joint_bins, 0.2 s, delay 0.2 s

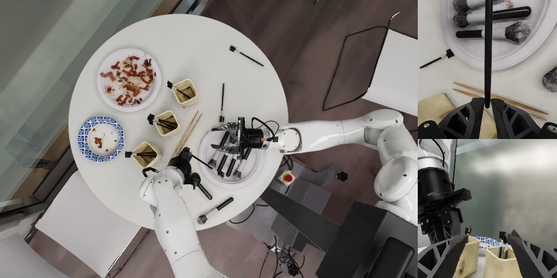R joints -92 -49 53 -100 22 -28 -11, 470 -89 191, 85 47 22, 46 -88 9, 42. L joints -12 -77 50 -60 -5 -47 -16, 518 6 127, -2 -49 -87, -10 87 -49, 5. Camera 457 -30 1112, 3 -5 -100, -87 -49 0

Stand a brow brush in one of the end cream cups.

123 121 128 132 109 115 116 153 133 131 121 137 93 125 108 0
